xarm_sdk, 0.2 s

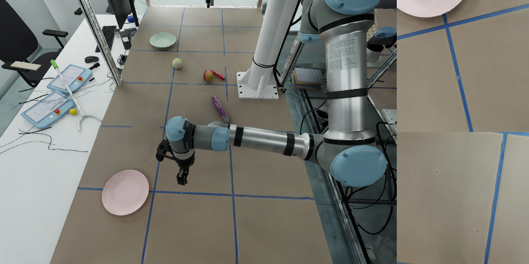R 352 -745 211, -6 1 -100, 12 -99 -2, 87. L 427 776 211, -5 5 -100, -24 -97 -4, 88. Camera 369 1114 1016, 2 -56 -83, -100 -3 0
right.set_servo_cartesian([352.2, -744.8, 210.5, -178.7, 3.3, 7.2])
right.set_gripper_position(849)
left.set_servo_cartesian([427.4, 776.3, 210.7, -177.8, 3.6, -13.6])
left.set_gripper_position(850)

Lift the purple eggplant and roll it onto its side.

left.set_servo_cartesian([440.2, 666.0, 167.8, -173.8, 7.0, -26.6])
